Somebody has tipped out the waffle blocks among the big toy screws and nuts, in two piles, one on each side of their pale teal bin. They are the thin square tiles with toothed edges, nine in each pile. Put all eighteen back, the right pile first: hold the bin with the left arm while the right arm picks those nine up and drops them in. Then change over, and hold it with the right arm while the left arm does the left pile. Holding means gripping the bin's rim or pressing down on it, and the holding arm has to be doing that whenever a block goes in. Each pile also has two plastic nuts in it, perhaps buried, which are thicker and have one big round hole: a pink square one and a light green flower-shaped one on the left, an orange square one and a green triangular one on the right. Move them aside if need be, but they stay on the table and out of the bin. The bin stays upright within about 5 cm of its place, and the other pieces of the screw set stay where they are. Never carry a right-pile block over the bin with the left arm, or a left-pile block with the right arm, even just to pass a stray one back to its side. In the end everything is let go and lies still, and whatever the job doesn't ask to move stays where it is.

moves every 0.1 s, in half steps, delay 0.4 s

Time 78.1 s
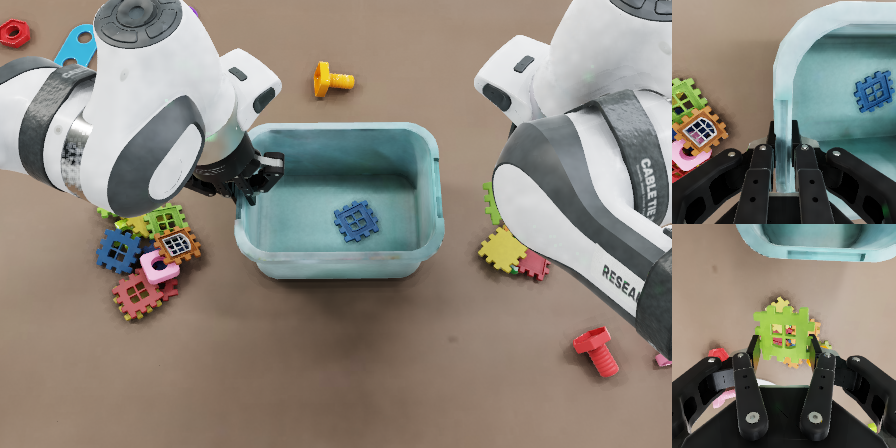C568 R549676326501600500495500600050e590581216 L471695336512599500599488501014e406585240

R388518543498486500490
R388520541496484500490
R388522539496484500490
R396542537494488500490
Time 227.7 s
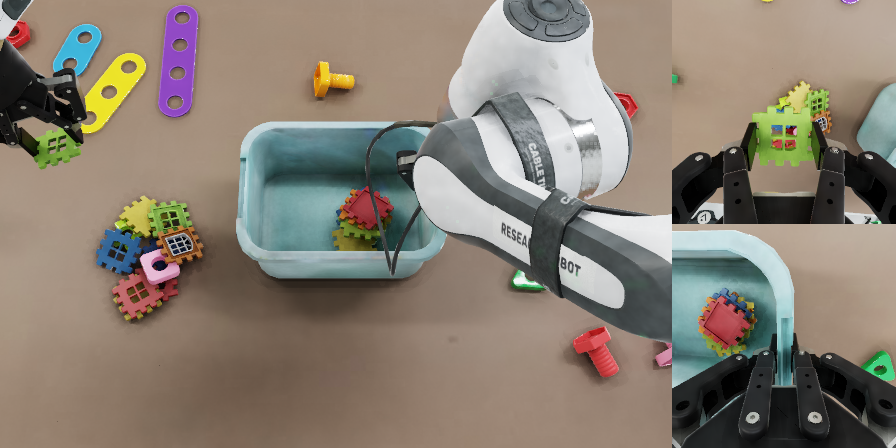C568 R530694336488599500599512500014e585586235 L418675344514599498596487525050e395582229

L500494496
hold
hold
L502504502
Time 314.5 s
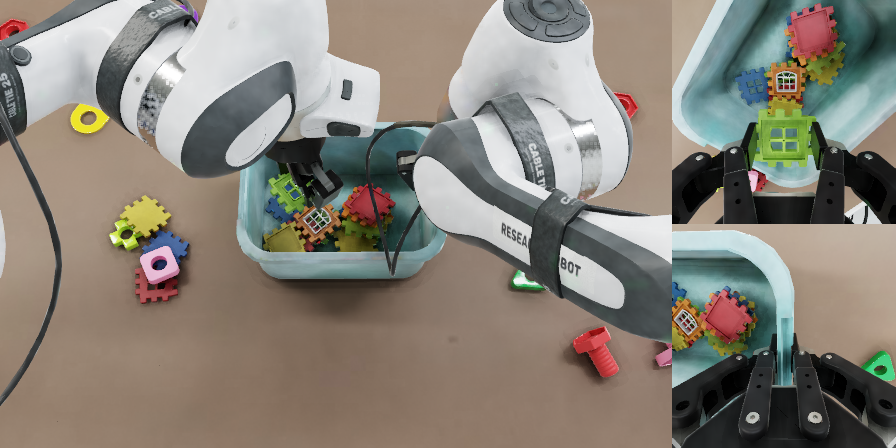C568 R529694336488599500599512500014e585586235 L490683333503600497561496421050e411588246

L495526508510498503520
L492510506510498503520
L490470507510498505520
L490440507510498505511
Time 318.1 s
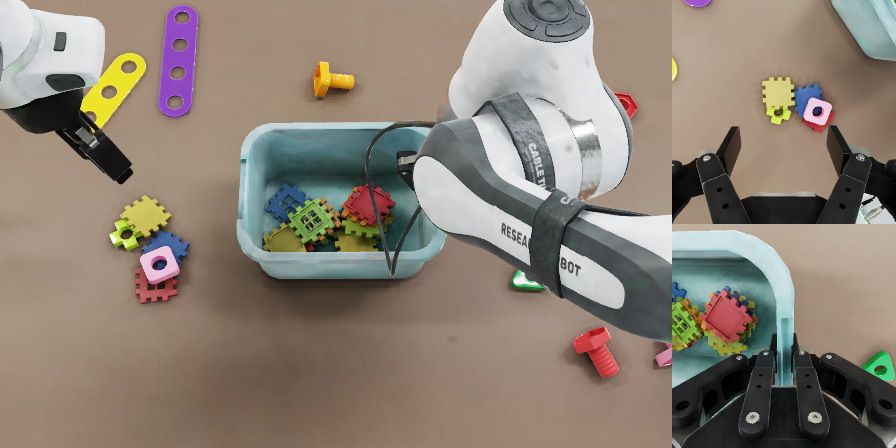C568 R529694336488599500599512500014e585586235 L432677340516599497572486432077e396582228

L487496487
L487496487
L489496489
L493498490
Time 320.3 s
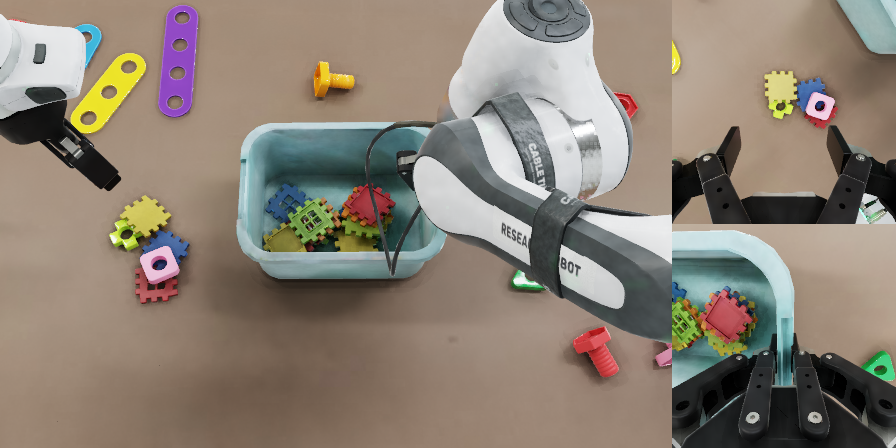C568 R529694336488599500599512500014e585586235 L429677338517599500573487432077e396581223

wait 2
L506526498500500506500
L510552495501500512500
L514578495501500518500
L512594493503500524500
L508600494504500526500
L506596494504500526500
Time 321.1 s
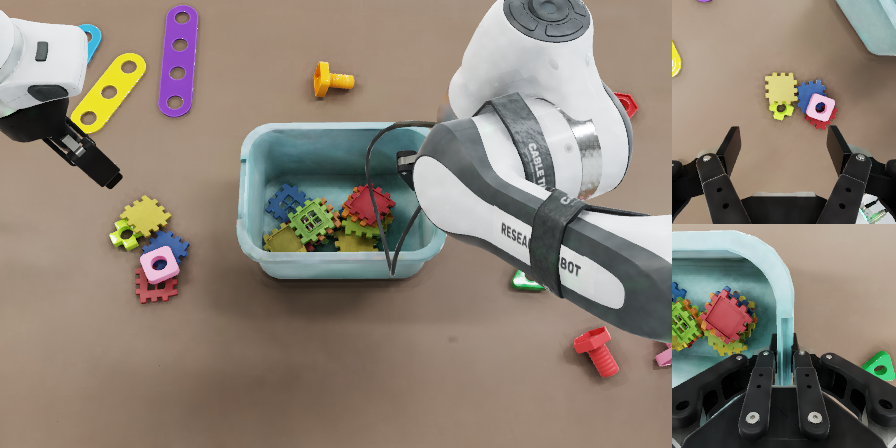C568 R529694336488599500599512500014e585586235 L430678338517599500572487432077e396581225

L502594494504500526500
L498588496506500526500
L496564496505502522500
L494556498505502516500
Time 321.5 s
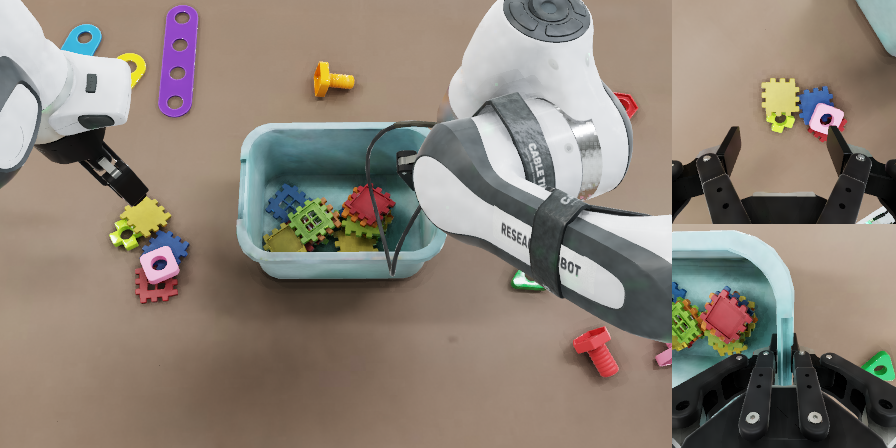C568 R529694336488599500599512500014e585586235 L433690338510600500573493432077e398582229

L490548499505502510500
L488546499504502508500
L486542497504502508500
L486538497504500508500
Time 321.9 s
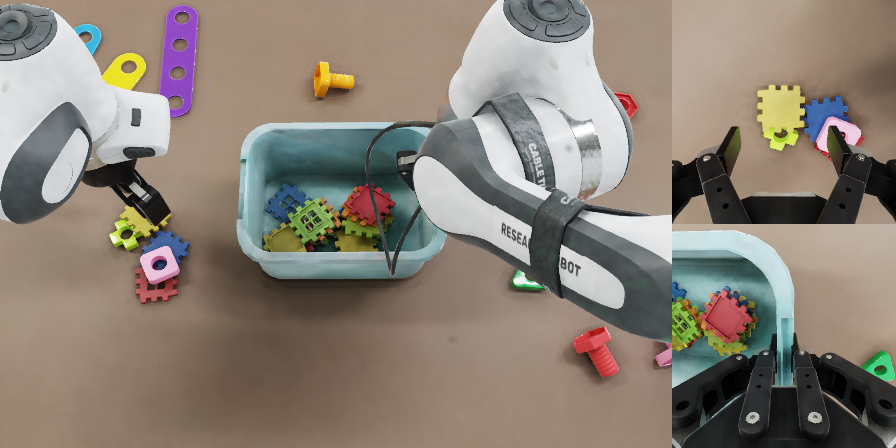C568 R529694336488599500599512500014e585586235 L434702338501600500574500433077e400583236

L486530499504500508500
L486526499504500508500
L486522499504502508500
L486522499504502508500
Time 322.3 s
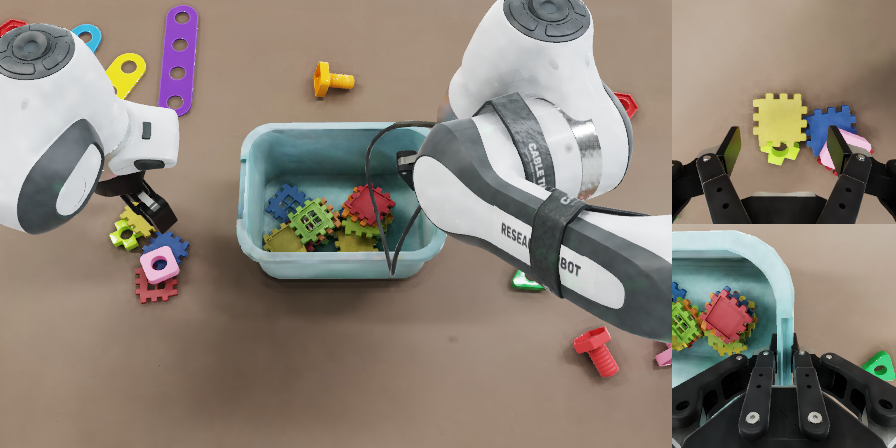C568 R529694336488599500599512500014e585586235 L435709338501600501574500432077e400584239

L486524499504502508500
L486520499504502508500
L486516497502502508500
L486510497502502508500
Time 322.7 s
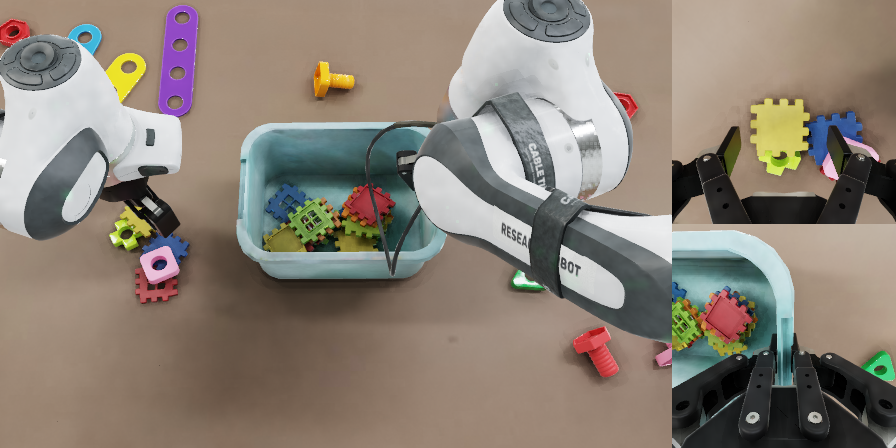C568 R529694336488599500599512500014e585586235 L435712338500600501574500433077e401585241

L486506499504502508500
L486504499504502508500
L486502499504502508500
L488502497502500506500
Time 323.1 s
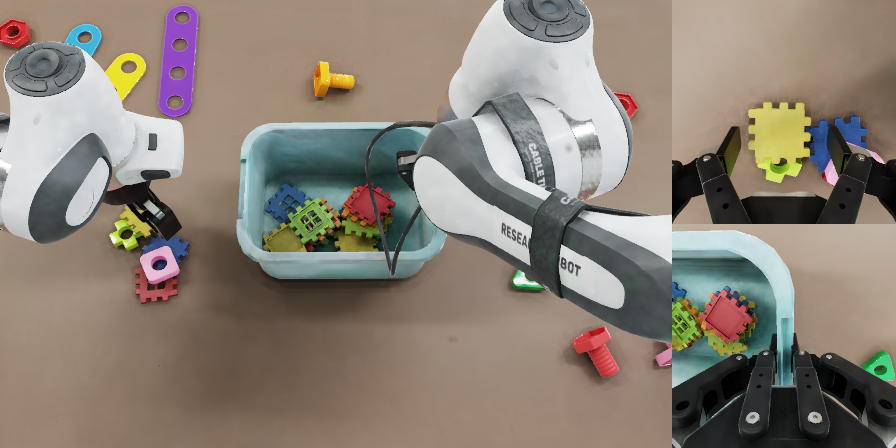C568 R529694336488599500599512500014e585586235 L435714338500600501574500433077e401585243

L494502496
L496500496
hold
hold
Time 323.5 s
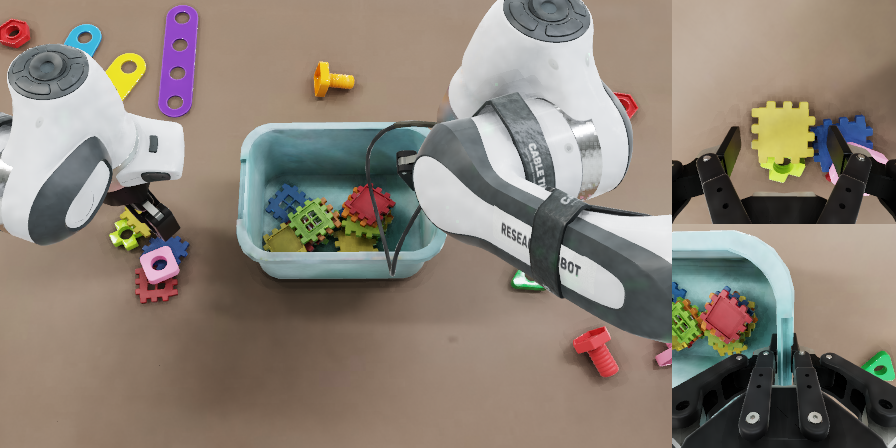C568 R529694336488599500599512500014e585586235 L434715338498600502574502432077e401585243

L500496498
L500496500
L500496500
L500496500
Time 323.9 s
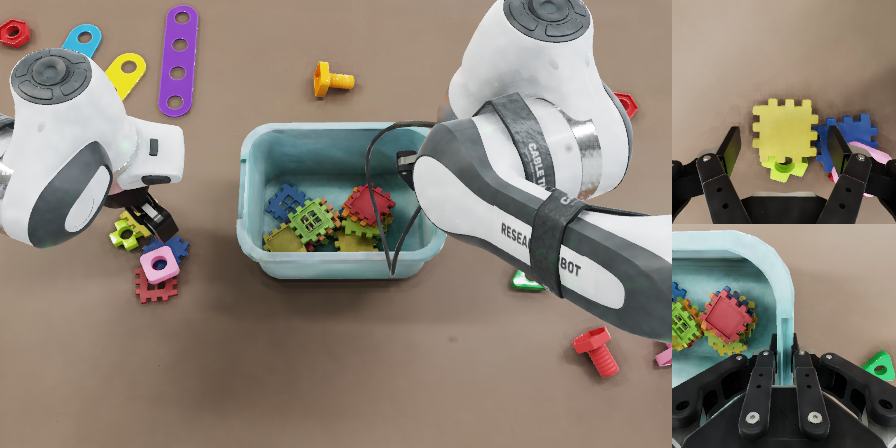C568 R529694336488599500599512500014e585586235 L433715338497600502574504432077e401585243

L500496500
L500496500
L500496500
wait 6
L498502496500500500480
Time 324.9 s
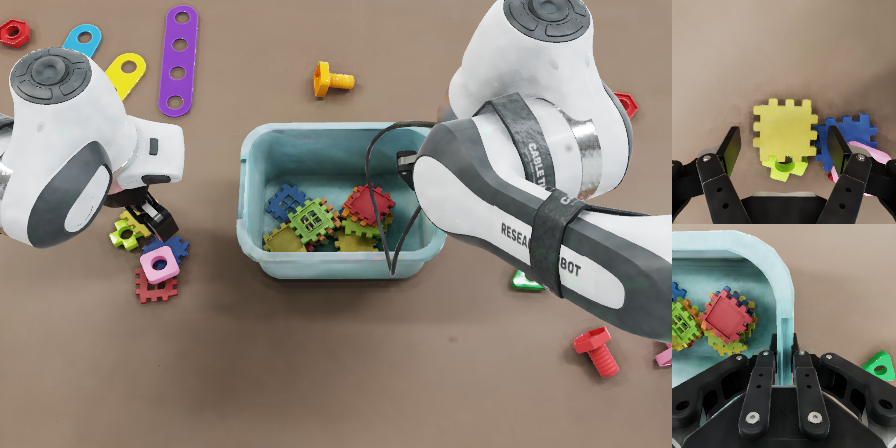C568 R529694336488599500599512500014e585586235 L433715338497600502574504432077e401585243

L498502496500500500480
L498502496500500500460
L500502498500500500475
L500500500500500500479
L500500500500500500485
L500490500500500500485
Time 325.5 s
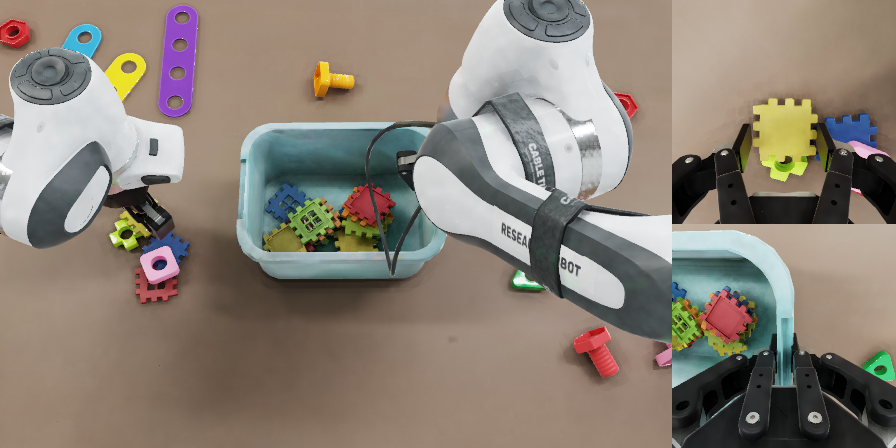C568 R529694336488599500599512500014e585586235 L433715338497600502574504432058e401585243

L500480500500500500485
L500442500
L498408498500500498490
L498380500498500492490
L498364500495502488490
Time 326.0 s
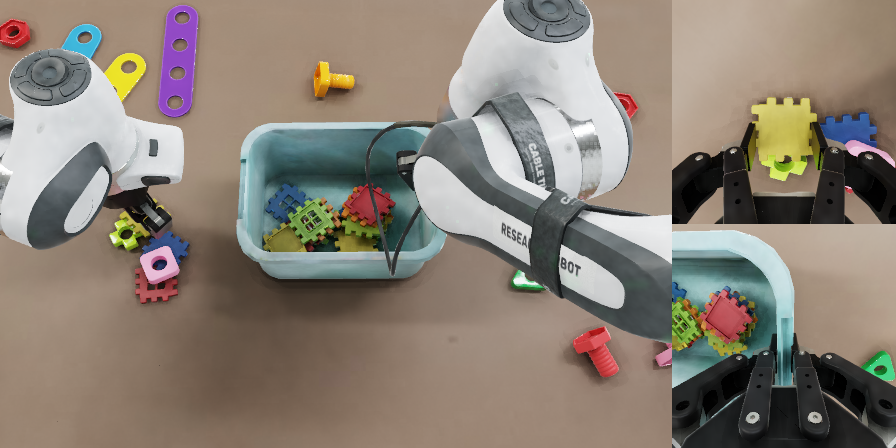C568 R529694336488599500599512500014e585586235 L433715338497600502574504432050e401585242

L500360500495502482490
L502366502493504480490
L504370502493504480490
L508374503493504478490
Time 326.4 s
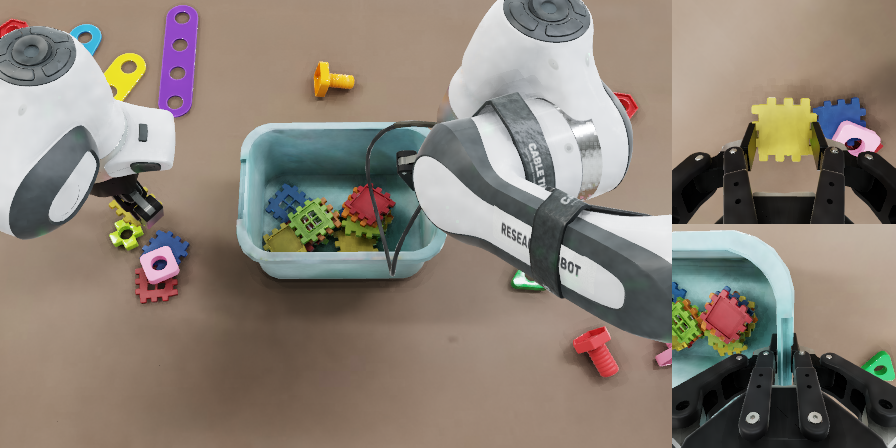C568 R529694336488599500599512500014e585586235 L432703338496600504574505433050e399583235

L512414505493504482490
L514452505493504486490
L516484505493506488490
L518500505493506490490
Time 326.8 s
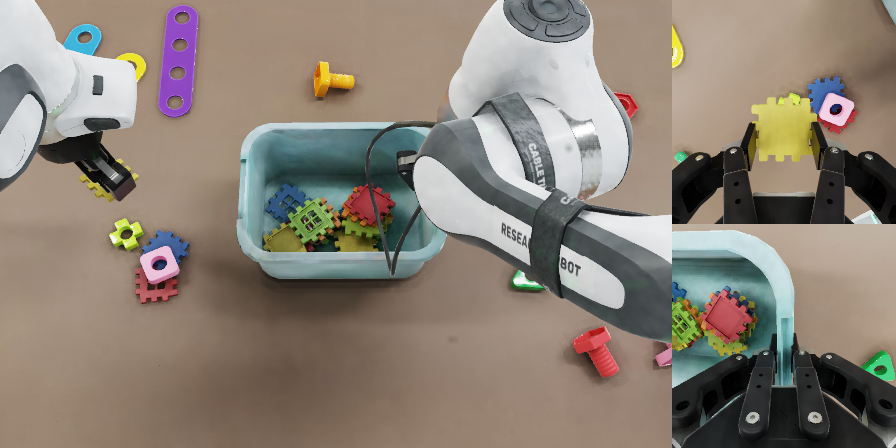C568 R529694336488599500599512500014e585586235 L430683337502600503575501433050e397581226

L518502505493506490490
L518502505493504490490
L514502507496504492490
L509502511498502494490
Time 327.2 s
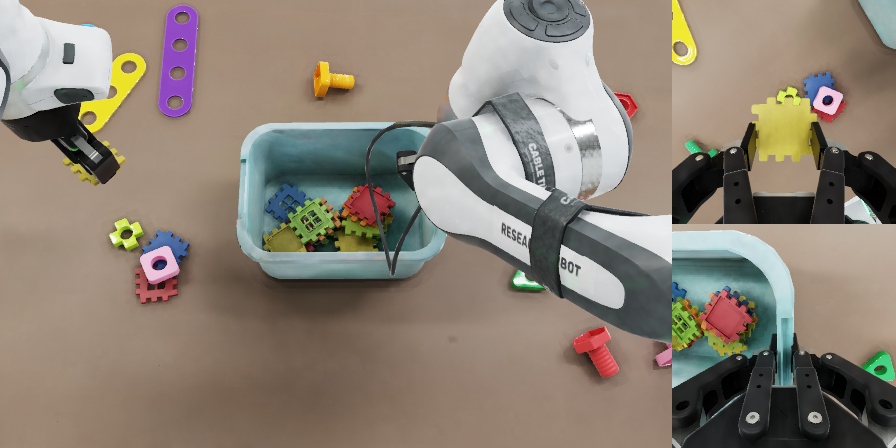C568 R529694336488599500599512500014e585586235 L429674337504600503575498434050e396581222

L505502510
L502502506
hold
hold
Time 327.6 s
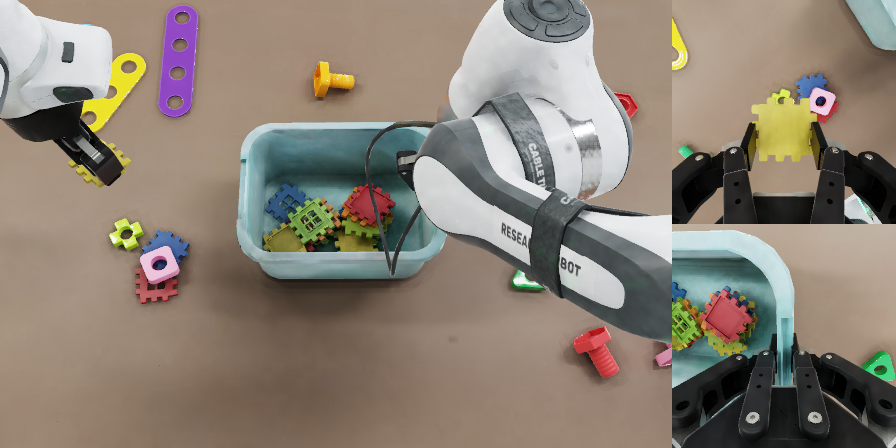C568 R529694336488599500599512500014e585586235 L431674337508600501573495432050e396581223

hold
hold
hold
hold
